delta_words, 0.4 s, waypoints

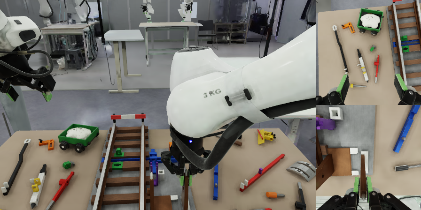R 70 442 468, -1 100 0, 100 1 5, 11. L -333 248 563, 1 89 45, 100 0 -2, 82. Camera 557, 0 43 90, 100 1 0

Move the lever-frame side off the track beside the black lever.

R right 21 up 26 away 1 cw 3 close 11 L tipaway 0
